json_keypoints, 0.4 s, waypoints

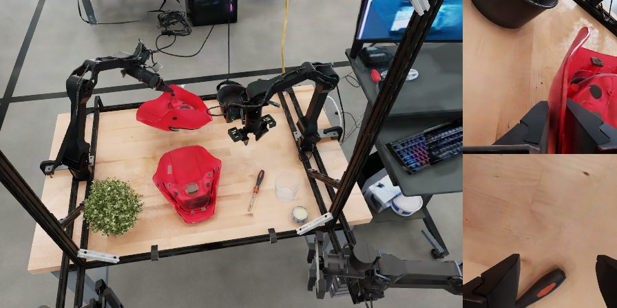R -27 -210 129, 0 2 -100, 33 -94 -2, 43. L 288 79 151, -34 -82 -47, -77 -4 63, 6. Camera -888 5 1172, 61 -10 -79, -16 -99 0
{"right": {"points": [-26.4, -212.4, 249.5, -37.3, -180.3, 130.1, -16.2, -239.6, 128.8]}, "left": {"points": [328.8, 177.3, 206.9, 277.6, 78.9, 159.4, 298.0, 79.8, 142.7]}}

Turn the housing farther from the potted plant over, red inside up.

{"right": {"points": [-26.0, -221.1, 237.8, -47.3, -184.5, 121.0, -34.8, -247.3, 116.7]}, "left": {"points": [326.7, 178.8, 210.6, 281.6, 81.5, 155.8, 298.0, 82.3, 144.5]}}
